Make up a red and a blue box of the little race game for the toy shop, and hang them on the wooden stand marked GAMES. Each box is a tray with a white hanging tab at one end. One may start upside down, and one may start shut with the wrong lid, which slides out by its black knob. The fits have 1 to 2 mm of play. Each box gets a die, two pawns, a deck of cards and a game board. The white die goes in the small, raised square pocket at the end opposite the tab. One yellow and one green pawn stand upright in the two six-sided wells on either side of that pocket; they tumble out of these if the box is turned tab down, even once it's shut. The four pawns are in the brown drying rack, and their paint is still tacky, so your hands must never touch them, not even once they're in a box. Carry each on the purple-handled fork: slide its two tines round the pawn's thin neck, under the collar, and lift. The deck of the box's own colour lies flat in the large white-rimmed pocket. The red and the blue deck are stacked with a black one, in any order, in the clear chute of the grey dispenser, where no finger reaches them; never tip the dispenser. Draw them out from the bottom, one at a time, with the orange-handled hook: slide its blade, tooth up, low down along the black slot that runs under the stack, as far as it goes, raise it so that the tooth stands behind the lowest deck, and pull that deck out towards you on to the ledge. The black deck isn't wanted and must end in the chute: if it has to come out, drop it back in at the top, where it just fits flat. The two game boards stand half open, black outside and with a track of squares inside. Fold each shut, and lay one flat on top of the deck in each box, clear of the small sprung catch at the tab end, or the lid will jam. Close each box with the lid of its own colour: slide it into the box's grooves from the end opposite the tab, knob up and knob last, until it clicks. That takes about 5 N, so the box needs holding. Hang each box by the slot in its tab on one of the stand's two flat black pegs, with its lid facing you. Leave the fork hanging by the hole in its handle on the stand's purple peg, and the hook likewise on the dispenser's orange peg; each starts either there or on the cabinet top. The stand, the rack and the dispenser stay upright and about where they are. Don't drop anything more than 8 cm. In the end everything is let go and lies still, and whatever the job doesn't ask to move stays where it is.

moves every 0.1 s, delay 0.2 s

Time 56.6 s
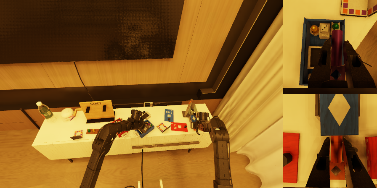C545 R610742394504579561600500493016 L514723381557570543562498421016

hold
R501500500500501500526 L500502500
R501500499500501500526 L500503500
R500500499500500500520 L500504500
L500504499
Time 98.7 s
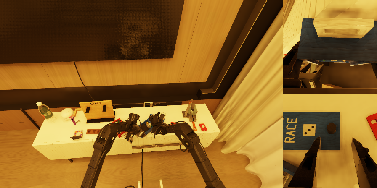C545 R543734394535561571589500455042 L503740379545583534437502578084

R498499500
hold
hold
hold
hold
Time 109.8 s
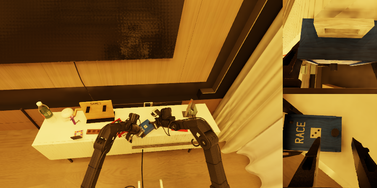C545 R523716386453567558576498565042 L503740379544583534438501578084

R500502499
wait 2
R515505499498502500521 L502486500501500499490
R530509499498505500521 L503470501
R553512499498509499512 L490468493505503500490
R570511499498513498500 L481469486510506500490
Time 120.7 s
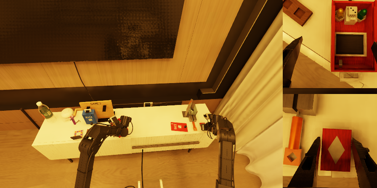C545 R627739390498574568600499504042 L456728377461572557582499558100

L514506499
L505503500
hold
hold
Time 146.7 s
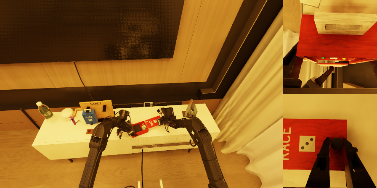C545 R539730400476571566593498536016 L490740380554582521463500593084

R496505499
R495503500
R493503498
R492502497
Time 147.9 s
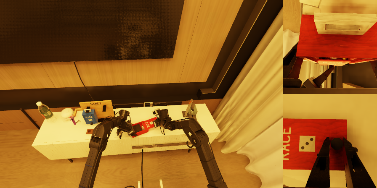C545 R532731397478572566594496535016 L490740380553582521463500593084

R498502498
R498502498
R498501499
R498501499
R498501499
R499501499
R499501499
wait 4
R489501495499500501490 L500499500
R478502492 L502499500500500499490
R470502489500499501490
R471501490
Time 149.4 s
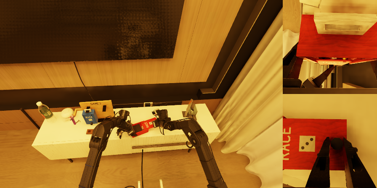C545 R529732396477572565594498535016 L490740380553582521463500593084

R474501491500499501490
R467502488 L502499500
R462501485499496503490 L504498500
R472501489 L504497501
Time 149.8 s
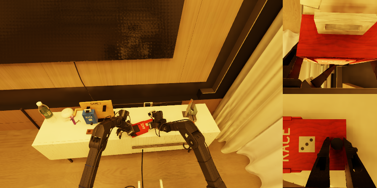C545 R521732393477572566594498534016 L490740380553582521463501593084

R484500494500499500490 L504497502501501498490
R487501495 L504497501
R487501495500499501490 L505496501
R484501493 L506495501501501498490
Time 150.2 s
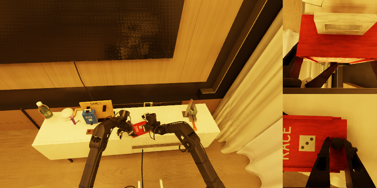C545 R511732388473572564593501538016 L491740379554582520463501593084

R484500493 L506495501502501498490
R481500491499497501490 L507495501502501497490
R481501491499496502490 L507495501502501498490
R482501491499496503490 L507495501501501498490
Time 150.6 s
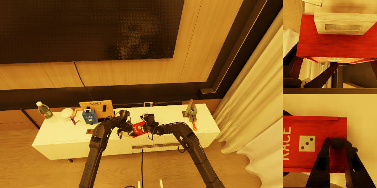C545 R509732388475572565593499536016 L491740379554582520463501593084

R483501491499496503490 L508495500501502498490
R483501491499496503490 L508495501502502497490
R484501491500496503490 L508494501502501497490
R484501491499496502490 L508495501502501497490
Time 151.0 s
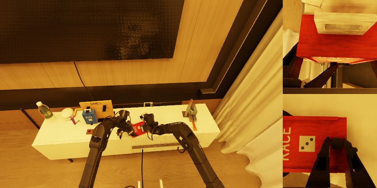C545 R508732388476572565593499536016 L491740379554582520463502593084

R484500492500497503490 L508495501502502498490
R484500492499496503490 L509495500502502498490
R484500492499496503490 L509494501502501497490
R484500492499496503490 L509495501502501497490
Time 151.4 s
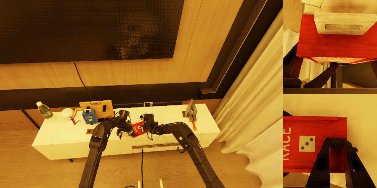C545 R508732388476572565593499536016 L490740379554582520463501593084

R484501491499496503490 L509495500502502497490
R490502494499498501490 L502500499500501500490
R495502497499499500490 L494506497498500502490
R498502498498500499490 L495505497
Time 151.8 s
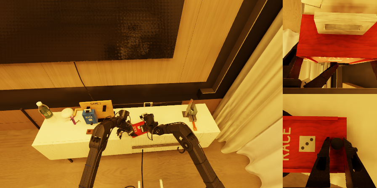C545 R508732388476572565593499536016 L490740379554582520463501593084

R502502500498501498490 L497504498
R501502500499501498528 L497503499
R501501500500501499528 L498503499
R501501501500501499521 L498503499
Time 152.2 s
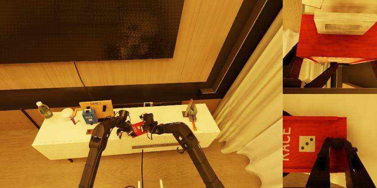C545 R508732388476573564593499536018 L490740379554582520463502593084

R504501503501501499505 L497503499
R505501503 L498503498
R505500503 L498503498
R505499503 L499502499
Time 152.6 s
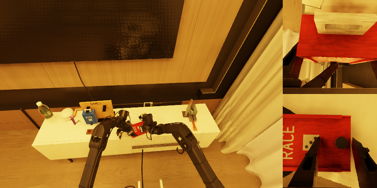C545 R507732387476574563593499537042 L490740379554582520463502593084

R505487496 L499502500
R504475489
R505467485
R503458486
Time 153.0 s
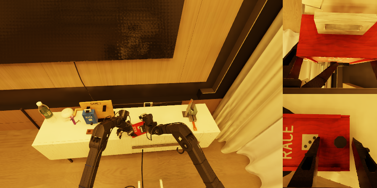C545 R508732386477574563593498536043 L490740379554582520463502593084

R504463490
R504471492
R502483496
R501492498
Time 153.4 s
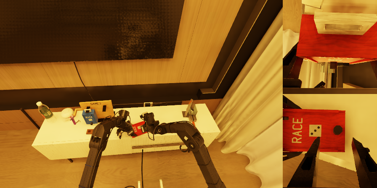C545 R509721381477574563593498536043 L490740379554582520463502593084

R500497499
hold
R500498500
R500498500
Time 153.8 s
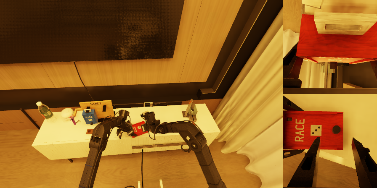C545 R510718380477573564593498536043 L490740379554582520463502593084

hold
R515502502499501501500 L501487500
R529506504498503501500 L502473501501500500490
R553508505498507500500 L493469505507504502490
R570508507499510499500 L485469509513508502490
R578506505498511499500 L477470515520511504490
R579504505498511499500 L471472517523513507490
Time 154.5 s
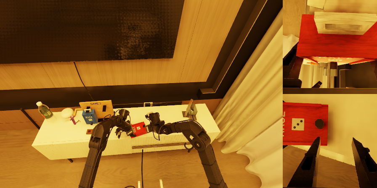C545 R521722380479576562594500533043 L488738378550585519468498595084

R579502505499511499500 L471473514523515509490
R579503505500512499500 L474473512523515509490
R579504504500511499500 L477471511523515510490
R579505504500511499500 L478469510523515511490
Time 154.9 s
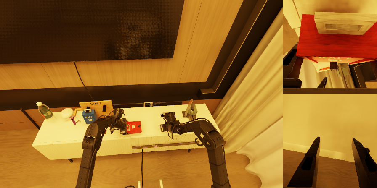C545 R548725382487578561598500521043 L476733382542585531492469595084

R580508504500511498500 L480468510522515512490
R580511504500510498500 L481467509522514513490
R577513505500510499500 L481467508521514514490
R575512506500510499500 L482466506520514514490
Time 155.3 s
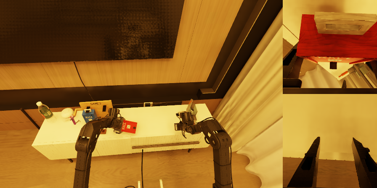C545 R576728384494579562600501508043 L467727383533583544523448582084

R565514504500508498500 L482467507520514515490
R556513504500506498500 L482467506520514516490
R541509504501504499500 L482469506518513518490
R532507504501504499500 L482469505518512518490
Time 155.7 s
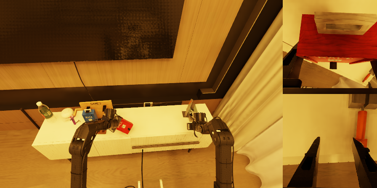C545 R600733386501579561600500498043 L460721384523579556554441560084

R518504503 L481471506517512519490
R509501503 L480472505516512520490
R503499502 L478475506516511520490
R502498502 L478476506515511521490
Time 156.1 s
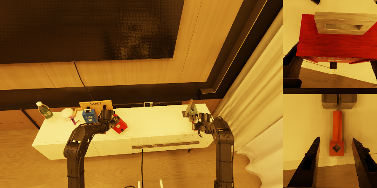C545 R609735387504579561600500494043 L452716384511574566581454537084

R502498502 L475480507514510522490
R502498502 L474482508513509522490
R502498502 L474487509511507519490
R502499501 L477491510510506517490
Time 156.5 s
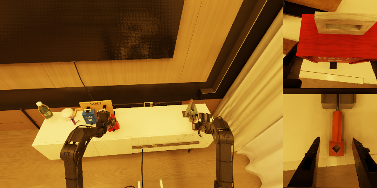C545 R609735387504579562600500494043 L443713385499566575597482517084

L485495515508504509490
L492498518506502501490
L497496518505501498490
L498491517505500498490
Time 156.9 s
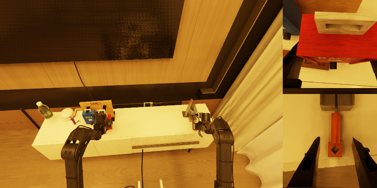C545 R610735387504578562600500494043 L435716388492561579600502509084

L500487514506500498490
L500487512505501498490
L501486509505501498490
L501483507505501499490
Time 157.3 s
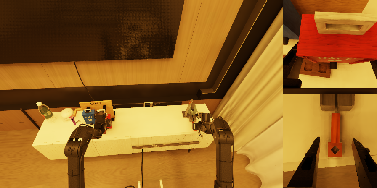C545 R610735387504578562600500494043 L433719392492561579600502509084

L501482506505501499490
L501483506505500498490
L501483506505500498490
L502483506505501499490
L501485505504501499490
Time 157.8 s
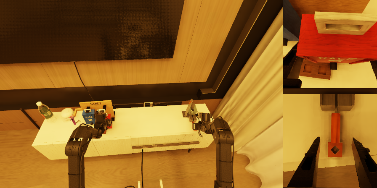C545 R610735387504578562600500494043 L433720392492561579600502509084

L501489503503500499490
L500495501
hold
hold
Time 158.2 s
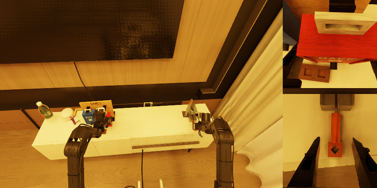C545 R610735387504578562600500494043 L434716394493558581600500508084

hold
R499508507 L500501501
R499515513 L500502502499500499490
R499518514 L499502504
R500517511 L499502505
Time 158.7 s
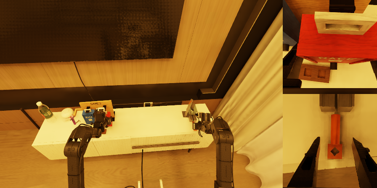C545 R610736389504578562600499494043 L434715394493558581600500508084

R499515510 L498502506
R498513509 L499502506
R498509505 L499502505
R497505502 L500503504
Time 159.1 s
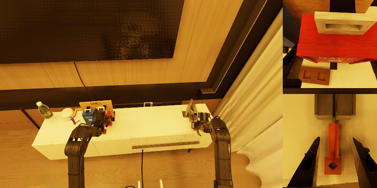C545 R611741393504578563600499494043 L433715396493558581600500508084

R498501501499500501460 L500504504
R498500501499500501460 L499505504
R498499501500500500472 L499504504
R499500501500500500486 L499503505
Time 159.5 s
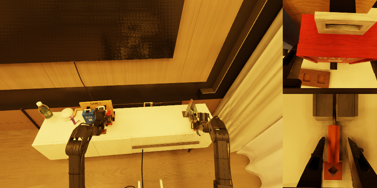C545 R611743394504578562600500494023 L433716397493558581600500508084

R499500500500500500486 L500502503
R499500500500500500486 L500502501
L499502500
hold
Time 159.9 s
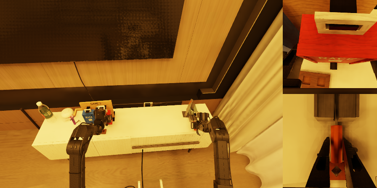C545 R611743394504579562600499494016 L433716399493558581600500508084

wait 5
R501495495497500500490 L500501504
R502490490495500500490 L500501507
R501491478494500501490 L500500510
R499492471496500501490 L500499511
R497492464497500500490 L500500509
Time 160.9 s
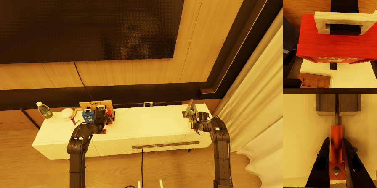C545 R610742391504581558600500494016 L433717400493559581600500509084

R497492462497500500490 L500501506502500500490
R497493461 L500501503
R498493462
R498495461 L501501500500500500518
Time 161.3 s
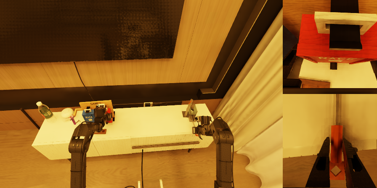C545 R609741378503584554600500494016 L432717403493557582600500509084

R498495461 L500501500500500500518
R494492471499495495490 L502497487499500500514
R490488480499491491490 L503494474
R483475508499482482490 L503489465
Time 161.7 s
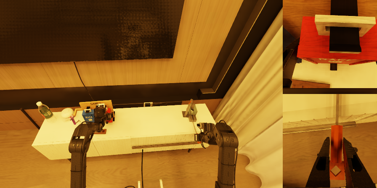C545 R608740364503585553600499495016 L432716403493556582600499509099

R474465532499472474490 L504487463
R470460545498467472490 L503486460
R471460546498467473490 L503485459
R475464539495469473490 L503482459
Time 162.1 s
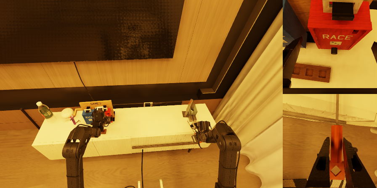C545 R603732366514585550592470525016 L433711392493556582600499509100

R478466537494469472490 L503481458
R480468534493469472490 L503482459
R482473531492470471490 L503483460498500500500
R485476528490471471490 L503488468
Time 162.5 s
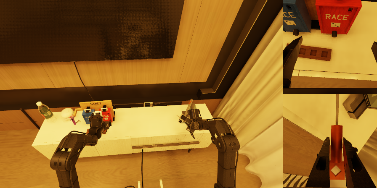C545 R594718380525581554552442563016 L434703377493556582600499509100

R486479526489472471490 L503491476
R488482523488473471490 L502497486
R488485521487474471490 L501502493
R489490518486474470490 L501503497
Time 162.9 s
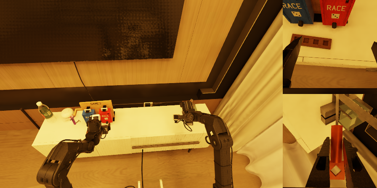C545 R589708390536575555494443582016 L435697367492557582600499510100

R490493516485475470490 L501503498
R492498512486479472490 L501503498
R492500510487481474490 L501503498
R498503509490486481490 L501503498
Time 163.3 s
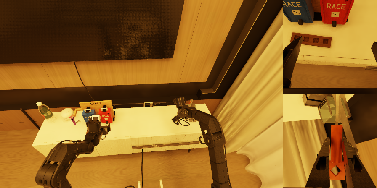C545 R586703396548567557444474579016 L435698366493557582600499509100

R504504510493492487490 L500502499
R511504512497496493490
R514504513
R512503509
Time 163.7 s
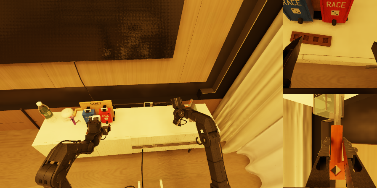C545 R585704399553562558427500568016 L435698365493558581600499509100

R508501504
R504500501
R503499501
R503499501
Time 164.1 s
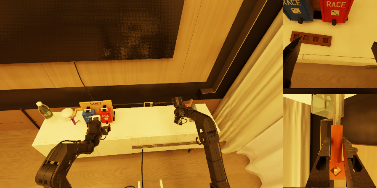C545 R587705402554561558426500568016 L435698365493558581600499509100

R503500501
R503499500
hold
hold
hold
